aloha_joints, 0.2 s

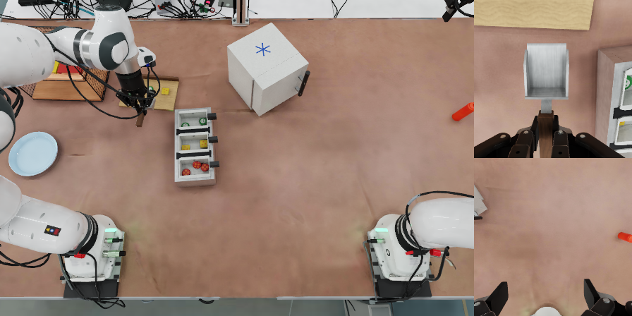R joints 1 -12 -2 -99 0 85 -5, 474 -533 502, -4 0 -100, 7 -100 0, 89. L joints -16 8 -3 -127 -6 116 -12, 417 369 149, -34 0 -94, -5 -100 2, 19. Camera -90 27 1044, 34 0 -94, 0 -100 0
[-0.273, 0.147, -0.056, -2.223, -0.097, 2.032, -0.211, 0.21, 0.018, -0.202, -0.043, -1.722, 0.001, 1.480, -0.086, 1.00]

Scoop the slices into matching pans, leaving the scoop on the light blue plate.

[-0.247, 0.236, -0.025, -2.140, -0.028, 2.069, -0.164, 0.00, 0.018, -0.202, -0.043, -1.722, 0.001, 1.480, -0.086, 1.00]
